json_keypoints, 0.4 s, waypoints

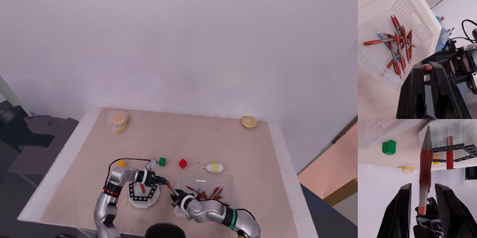R 289 2 155, 59 58 -56, -71 70 -2, 26. L 322 37 190, 1 -94 -35, -61 -28 74, 7. Camera -46 -31 991, 68 3 -73, 6 -100 1
{"right": {"points": [218.3, -68.2, 222.3, 305.2, -14.1, 155.7, 272.6, 17.8, 154.7]}, "left": {"points": [320.9, 149.6, 232.3, 313.6, 33.3, 200.4, 330.4, 41.1, 180.0]}}

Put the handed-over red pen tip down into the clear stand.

{"right": {"points": [199.3, -88.2, 242.7, 287.8, -40.1, 172.6, 252.6, -2.3, 173.1]}, "left": {"points": [322.1, 156.2, 237.5, 319.0, 41.9, 200.0, 331.5, 48.0, 185.7]}}
